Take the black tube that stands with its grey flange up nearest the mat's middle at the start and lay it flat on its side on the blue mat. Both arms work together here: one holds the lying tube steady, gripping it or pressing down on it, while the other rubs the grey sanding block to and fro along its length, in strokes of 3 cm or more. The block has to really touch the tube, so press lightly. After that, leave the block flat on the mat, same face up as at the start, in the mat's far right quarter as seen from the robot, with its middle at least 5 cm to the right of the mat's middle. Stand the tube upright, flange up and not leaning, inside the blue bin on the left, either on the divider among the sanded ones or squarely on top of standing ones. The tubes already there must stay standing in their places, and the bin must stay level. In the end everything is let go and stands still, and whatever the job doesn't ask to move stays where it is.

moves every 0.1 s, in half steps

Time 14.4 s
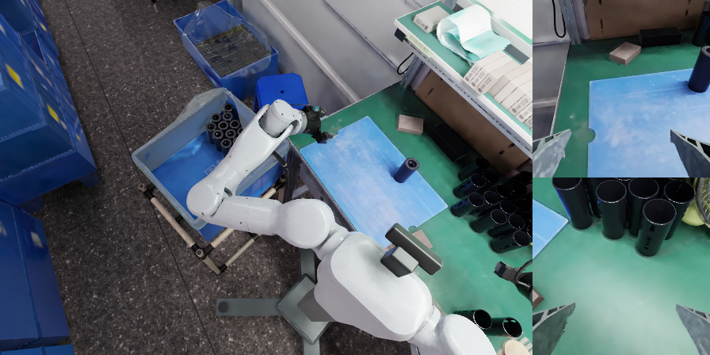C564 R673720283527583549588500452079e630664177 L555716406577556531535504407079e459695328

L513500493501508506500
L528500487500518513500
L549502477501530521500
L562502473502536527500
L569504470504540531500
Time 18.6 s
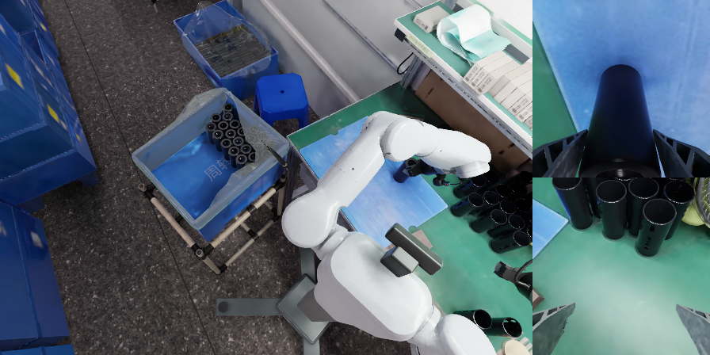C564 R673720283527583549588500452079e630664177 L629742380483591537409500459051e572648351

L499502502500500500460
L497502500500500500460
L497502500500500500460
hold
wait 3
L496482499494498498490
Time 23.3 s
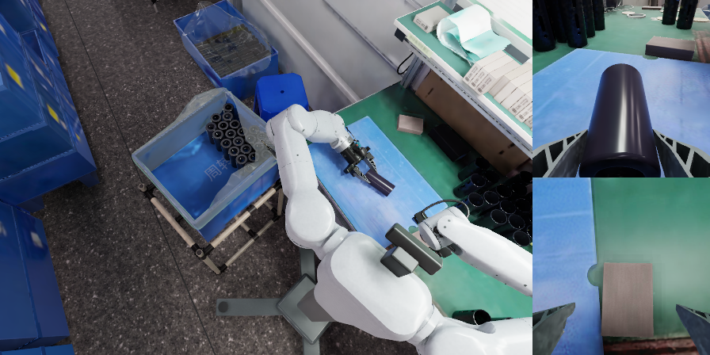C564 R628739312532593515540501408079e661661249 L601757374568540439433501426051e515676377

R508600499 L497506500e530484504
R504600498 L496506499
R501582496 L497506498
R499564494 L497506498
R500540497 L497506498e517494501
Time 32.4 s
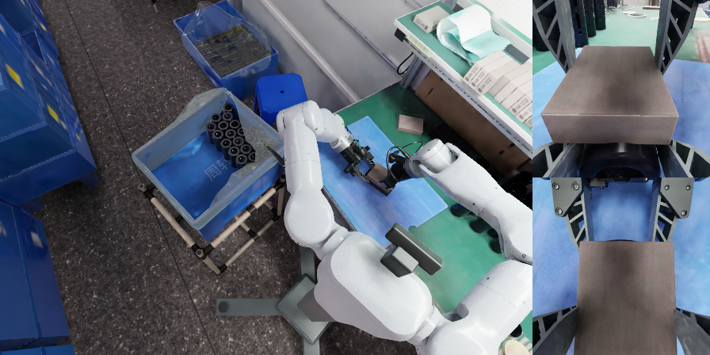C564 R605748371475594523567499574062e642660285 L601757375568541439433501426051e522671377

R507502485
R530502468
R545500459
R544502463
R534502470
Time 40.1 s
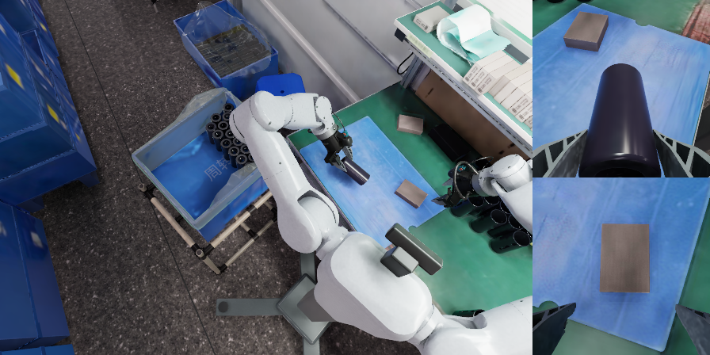C564 R645736350475594523567500574078e654651263 L573741379558570459446495416051e492647363

L394440528521476529490
L391450531521476529490
L387466530515476530490
L385474529512476530490
L384478528511476531490
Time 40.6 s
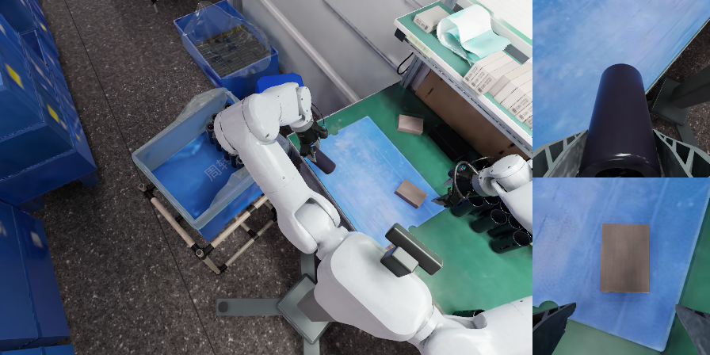C564 R645736350475594523567500574078e654651263 L543733385541589480467494406051e488628344

L385480526511476531490
L385480526511476531490
L384482528511476531490
L382488530509478530490
L384494531511478529490
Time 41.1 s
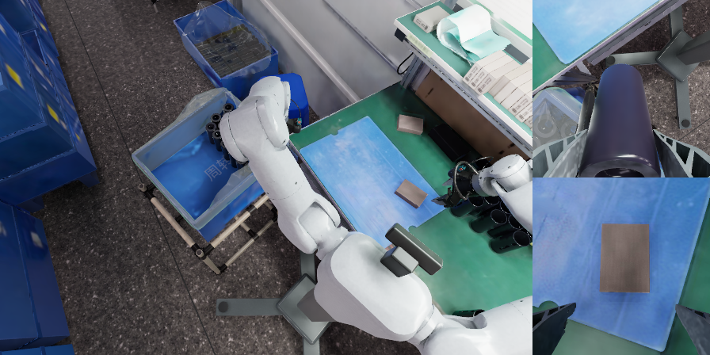C564 R645736350475594523567500574078e654651263 L508730392512599494492495400051e492619335

L382502530508476529490
L384508528506478528490
L385518529504478524490e494516523
L388526526503478522490e488524531
L391534526501480521490
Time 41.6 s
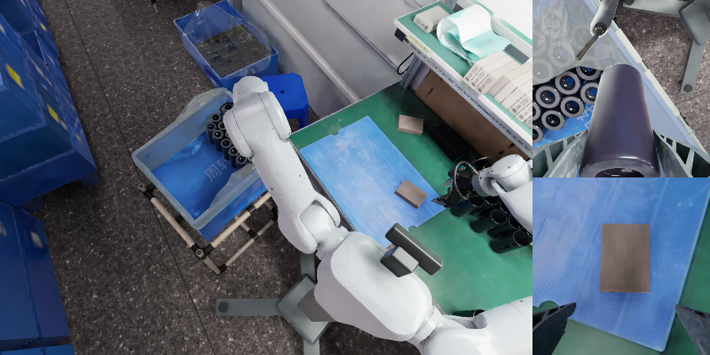C564 R645736350475594523567500574078e654651263 L476734397488599496514498401051e493622340

L392540527500480520490
L392548527499480517490
L393550525499482517490
L421540519499486512490
L451528517501490506490
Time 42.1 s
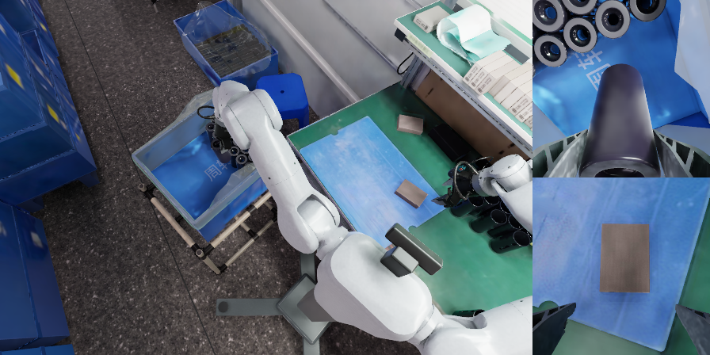C564 R645736350475594523567500574078e654651263 L451745402474596491529499404051e490633351

L480514512
L499504507
L508500509
L508500509
L508500509
L508500509
L508500509
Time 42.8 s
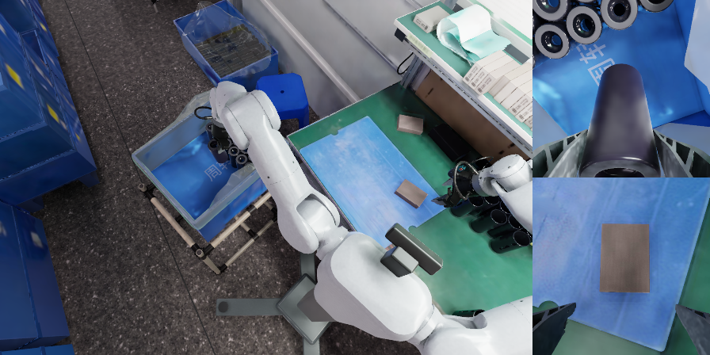C564 R645736350475594523567500574078e654651263 L449746402473596491531500405051e489635352

L505500507
L505500504
hold
hold
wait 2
L506522502498500506490
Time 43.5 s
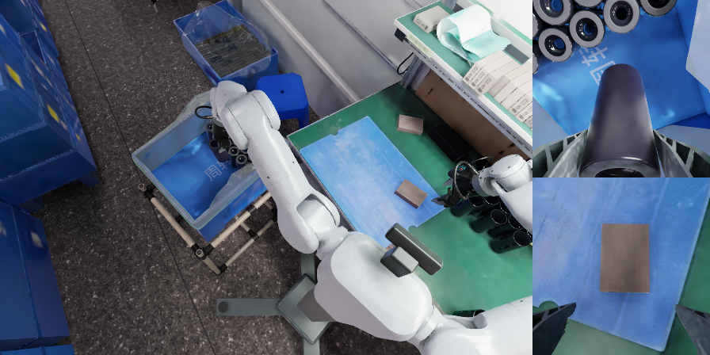C564 R645736350475594523567500574078e654651263 L450746403473596492531501405051e489636353

L512542504496500512490
L519576502492502517490
L520596503492502519490
L515610497494500511490
L505612497496500505490
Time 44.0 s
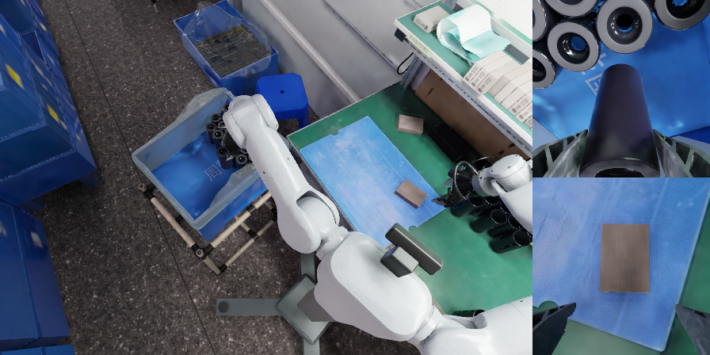C564 R645736350475594523567500574078e654651263 L453767405461592489530501405051e488650361

L499610494
L499610494
L499582494
L499552492
L497528498
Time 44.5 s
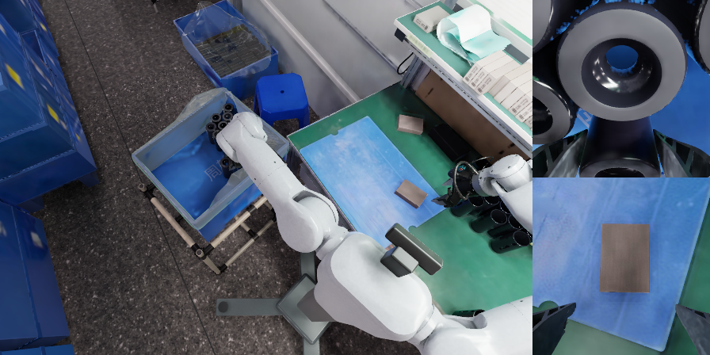C564 R645736350475594523567500574078e654651263 L454786405461591488530501405051e481668363

L497518498
L497508498
L497502498
L495500496
L495500496
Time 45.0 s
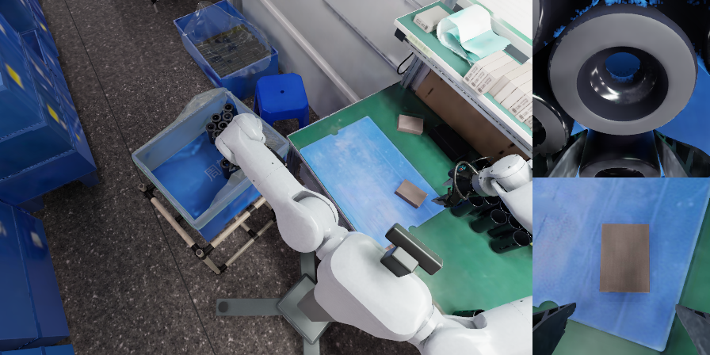C564 R645736350475594523567500574078e654651263 L454788405461591488530501405051e480670362

L497500498
L497500498
hold
hold
hold
L498500499500500500516
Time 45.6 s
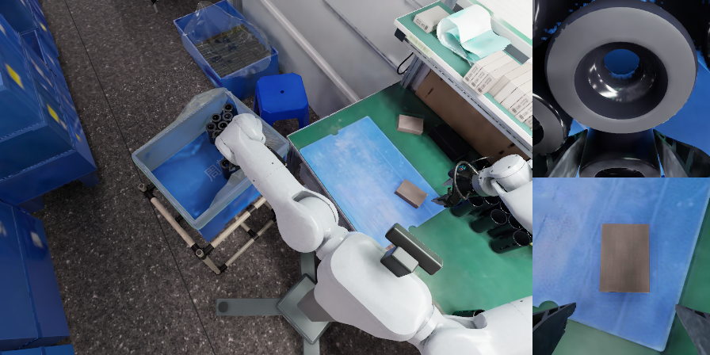C564 R645736350475594523567500574078e654651263 L453788405461591488530500405052e480670362

L498500499500500500516
L500500500500500500514
L503500502
hold
hold
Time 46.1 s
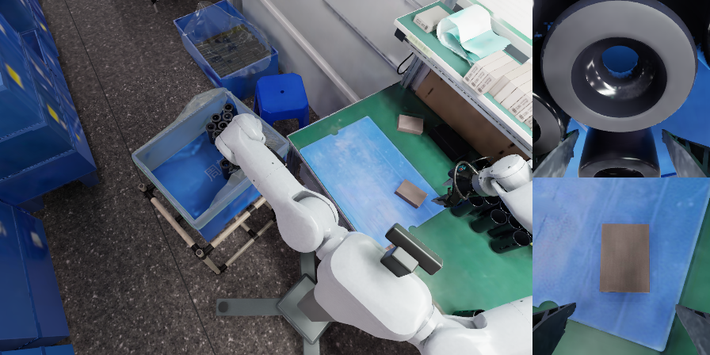C564 R645736350475594523567500574078e654651263 L453788404461591488530500405066e481669362

hold
L502476501
L502450501
L497408508
L496384505
L495370506
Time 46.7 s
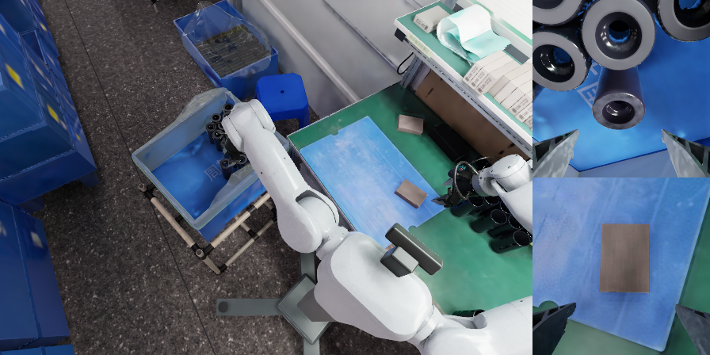C564 R645736350475594523567500574078e654651263 L454770404461591487530500405066e487653362

L496370502
L498400503
L496432505
L500470500
L500488500
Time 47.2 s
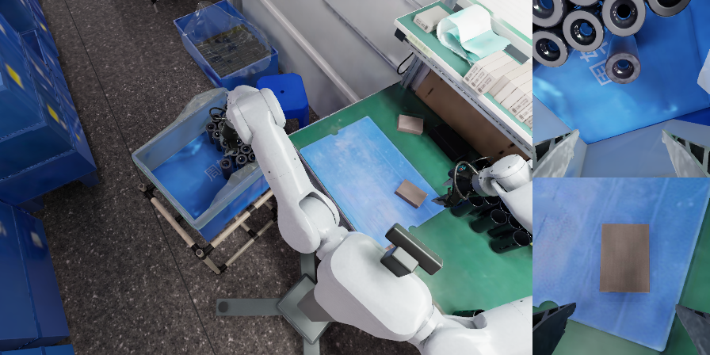C564 R645736350475594523567500574078e654651263 L453752405460591488530501405066e492639358

hold
hold
hold
hold
hold
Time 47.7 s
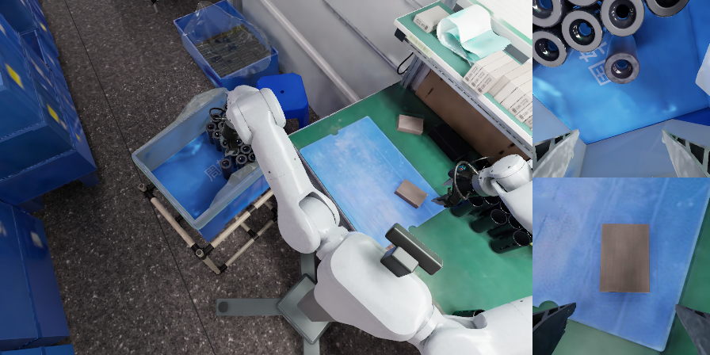C564 R645736350475594523567500574078e654651263 L453752404461591488530500405066e492639358

hold
hold
hold
hold
hold
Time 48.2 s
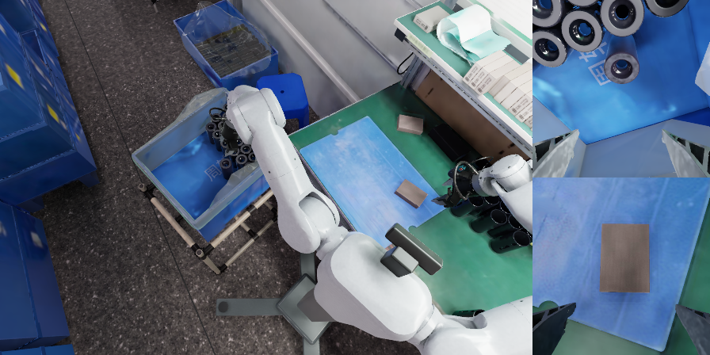C564 R645736350475594523567500574078e654651263 L453752404461591488530500405066e492639358

hold
hold
hold
hold
hold
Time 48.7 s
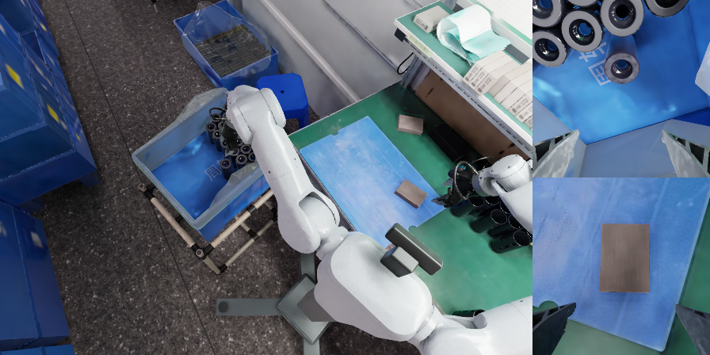C564 R645736350475594523567500574078e654651263 L453752404461591488530500405066e492639358

done
